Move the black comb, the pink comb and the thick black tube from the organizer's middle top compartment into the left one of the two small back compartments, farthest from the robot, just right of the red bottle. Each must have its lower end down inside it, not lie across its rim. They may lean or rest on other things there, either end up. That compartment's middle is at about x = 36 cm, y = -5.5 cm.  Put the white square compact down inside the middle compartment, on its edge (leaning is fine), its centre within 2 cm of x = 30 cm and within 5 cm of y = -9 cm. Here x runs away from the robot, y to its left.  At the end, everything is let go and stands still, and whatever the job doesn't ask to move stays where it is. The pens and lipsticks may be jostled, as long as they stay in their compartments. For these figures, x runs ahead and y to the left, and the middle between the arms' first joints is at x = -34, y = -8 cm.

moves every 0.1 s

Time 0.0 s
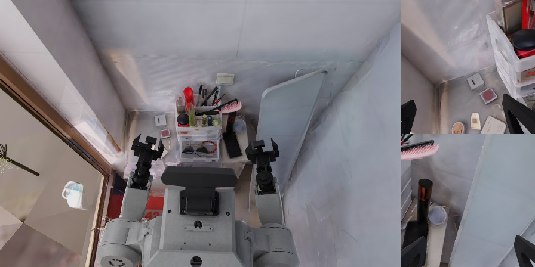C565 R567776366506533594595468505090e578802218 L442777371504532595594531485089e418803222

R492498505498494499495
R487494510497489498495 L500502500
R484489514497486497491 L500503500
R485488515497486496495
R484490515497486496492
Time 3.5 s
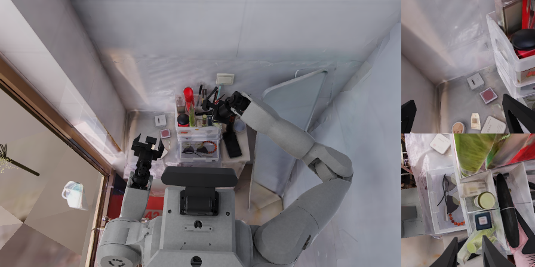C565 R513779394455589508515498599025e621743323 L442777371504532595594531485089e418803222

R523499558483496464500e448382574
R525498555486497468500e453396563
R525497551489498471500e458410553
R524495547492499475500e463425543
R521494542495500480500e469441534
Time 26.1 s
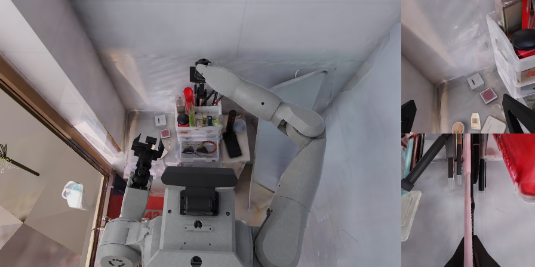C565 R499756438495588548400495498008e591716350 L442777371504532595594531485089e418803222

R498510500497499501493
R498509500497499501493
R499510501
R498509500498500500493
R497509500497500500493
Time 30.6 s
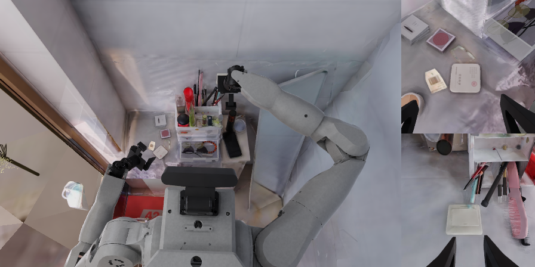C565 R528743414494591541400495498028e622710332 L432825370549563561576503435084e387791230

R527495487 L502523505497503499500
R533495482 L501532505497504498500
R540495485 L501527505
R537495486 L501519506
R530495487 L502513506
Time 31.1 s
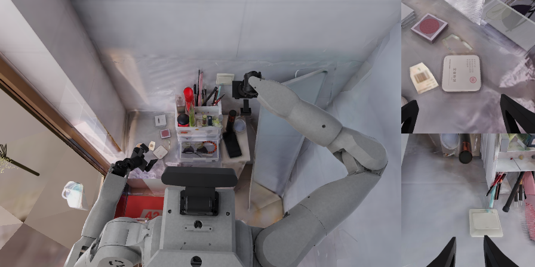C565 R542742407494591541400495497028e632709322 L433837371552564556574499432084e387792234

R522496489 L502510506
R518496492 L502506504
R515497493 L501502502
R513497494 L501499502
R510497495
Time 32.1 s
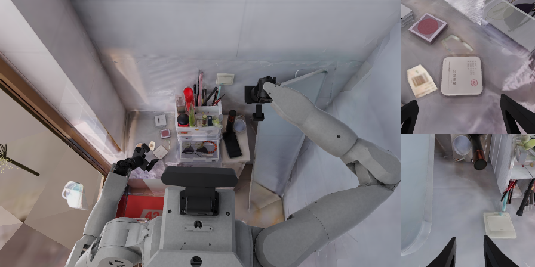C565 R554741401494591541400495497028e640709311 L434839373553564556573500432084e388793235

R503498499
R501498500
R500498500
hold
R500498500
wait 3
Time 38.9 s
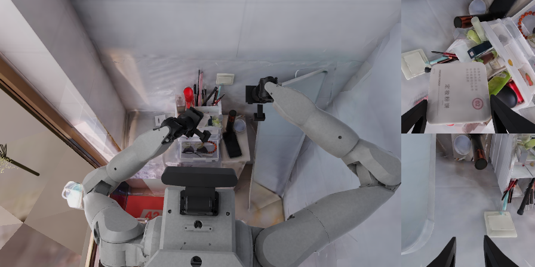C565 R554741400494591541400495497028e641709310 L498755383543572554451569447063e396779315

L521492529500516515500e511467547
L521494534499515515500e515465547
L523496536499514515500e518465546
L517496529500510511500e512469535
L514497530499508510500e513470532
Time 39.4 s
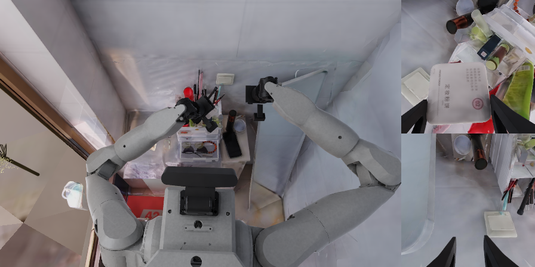C565 R554741400494591541400495497028e641709310 L507757395535583544427554457063e402765332

L513500533499508511500
L513501533499507510500
L514504531498508511500e518471527
L514507531497509512500e517466528
L509502527499508510500e512468523
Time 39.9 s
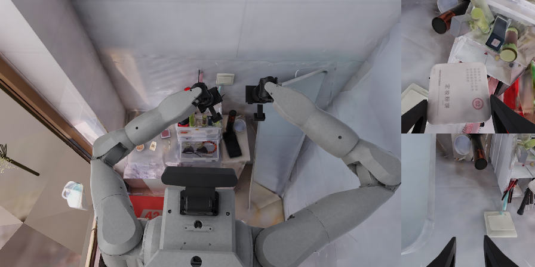C565 R554741400494591541400495497028e641709310 L512765409522591535412534466063e410754343

L502500523501508511500
L499505517501511513500
L500505510500508509500e502478511
L499507505500507508500e497477509
L495503505501508508500
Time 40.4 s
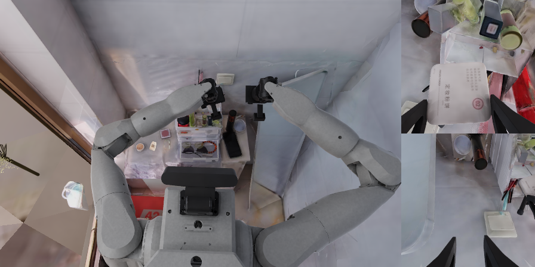C565 R554741400494591541400495497028e641709310 L513770414510594532404517480063e413744349

L491500508502508508500
L494500505502504505500e494482505
L495503503501504505500e494480505
L495500504501504504500
L495496506502504504500
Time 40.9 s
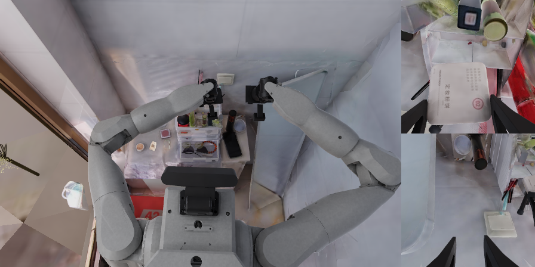C565 R554741400494591541400495497028e641709310 L510773415504595532401508488063e412738351

L496500503501504504500e497484504
L496503502501504505500e497482505
L496500504501504504500
L497494505501503502500
L499495503
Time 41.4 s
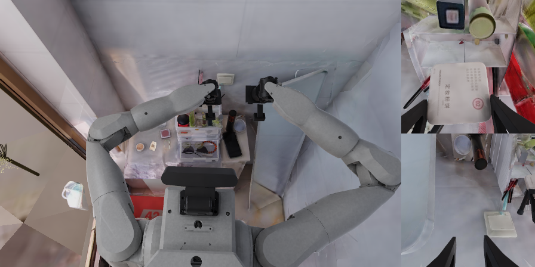C565 R554741400494591541400495497028e641709310 L508775417499594533400501494063e411734352

L500496501e498491502
L500497501e498492502
L500494502
L500496501
hold
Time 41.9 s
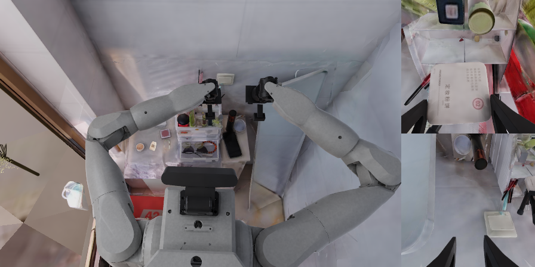C565 R554741400494591541400495497028e641709310 L508774417499594534400501494063e411732353

hold
hold
hold
hold
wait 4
L497510499
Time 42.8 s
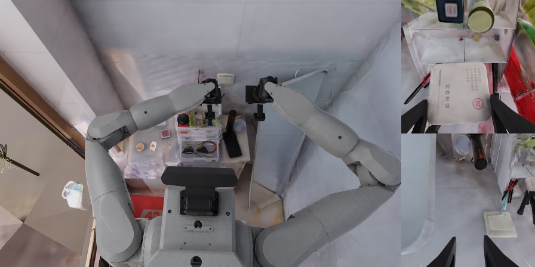C565 R554741400494591541400495497028e641709310 L508774417500594534400502495063e411732352

L494520497
L493529496
L495532494
L499523494e497503498
L501516495e499500499
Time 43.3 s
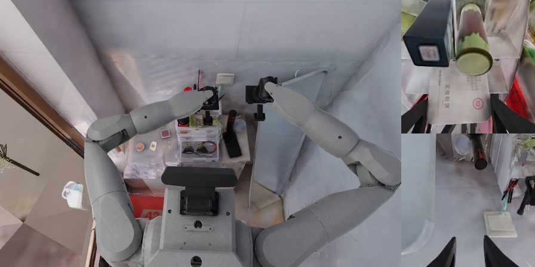C565 R554741400494591541400495497028e641709310 L506785416499594533400501495063e409735351

L501511498
L502508499
L501510498
L501510497
L501510497
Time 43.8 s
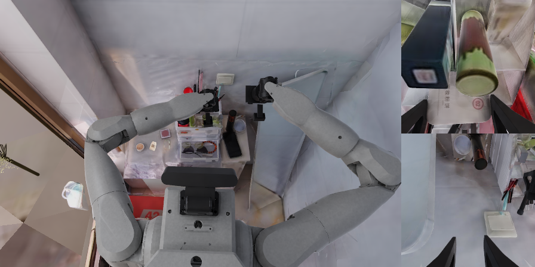C565 R554741400494591541400495497028e641709310 L507789415500594534400501495063e408736351

L501509497
L501510497
L501510496
L501508497
L501505497
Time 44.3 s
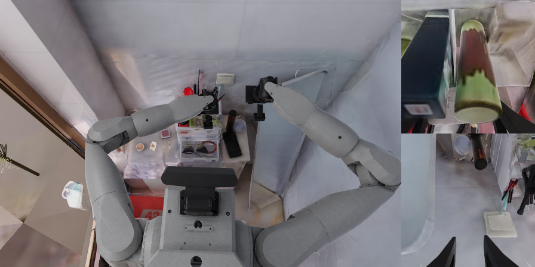C565 R554741400494591541400495497028e641709310 L507792414499594534400501495063e408737350

L501503499
L501502499
L501502499
L501502499
L501502499
hold
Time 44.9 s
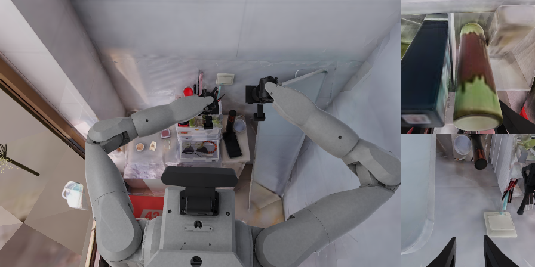C565 R554741400494591541400495497028e641709310 L506793414499594534400501495063e408738350

hold
L500500500500500500514
L500500500500500500512
L500500500500500500509
hold
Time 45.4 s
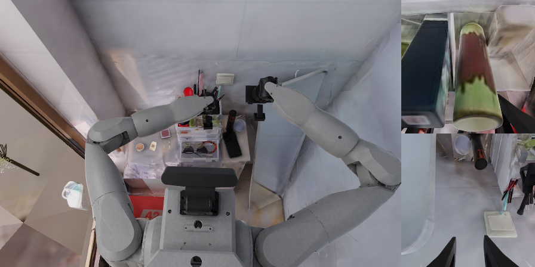C565 R554741400494591541400495497028e641709310 L506793414499594534400501495074e408737350

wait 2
L501488500
L500477501
L500463499
L500449500
L499446492
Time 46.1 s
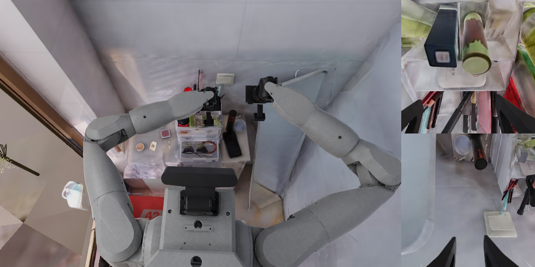C565 R554741400494591541400495497028e641709310 L507780412499594533400501494074e408732351

L498448485
L498459483e490468503
L498467487e491467503
L497478496
L498488501
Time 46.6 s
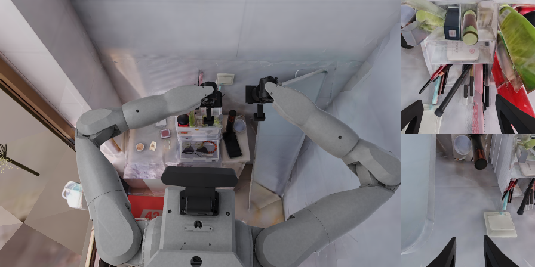C565 R554741400494591541400495497028e641709310 L507763406500594534400502495074e405721353

L498499501
L498502500
hold
hold
hold
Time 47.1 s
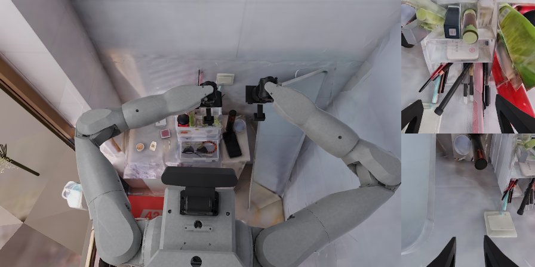C565 R554741400494591541400495497028e641709310 L507763406500594534400502495074e405721353

hold
hold
hold
hold
hold
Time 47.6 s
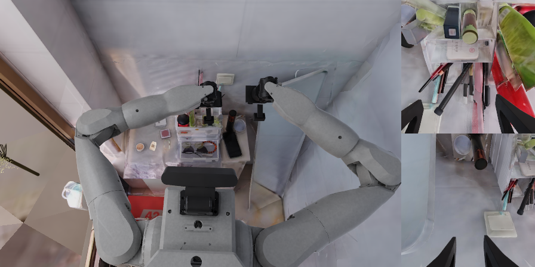C565 R554741400494591541400495497028e641709310 L507763406500594534400502495074e405721353

hold
hold
hold
hold
hold
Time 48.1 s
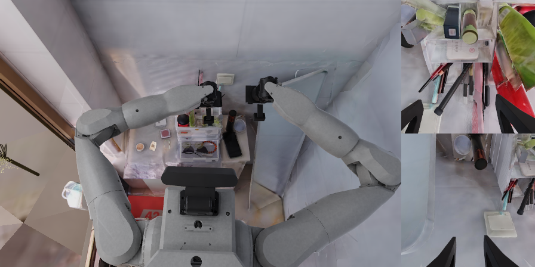C565 R554741400494591541400495497028e641709310 L507763406500594534400502495074e405721353

done
